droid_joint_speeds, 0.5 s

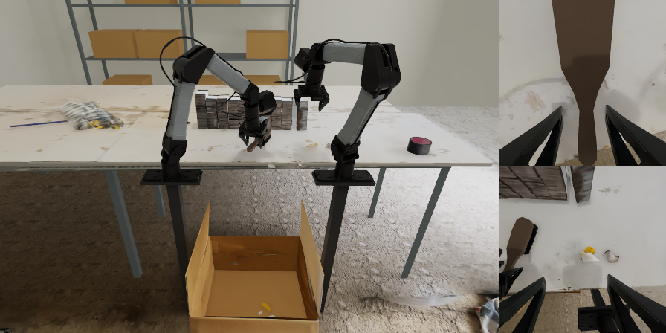R joints 30 71 67 -68 11 28, 238 -208 183, 36 0 -93, 1 -100 0, 85. L joints -57 107 69 -42 -8 -34, 223 11 32, 22 -7 -97, -38 -93 -2, 60. Camera -908 30 560, 87 0 -49, 0 -100 0

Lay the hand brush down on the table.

[0.00, 0.00, 0.00, 0.00, 0.00, 0.00, 0.13, -0.03, -0.22, 0.12, -0.36, -0.01, -0.04, 0.39]
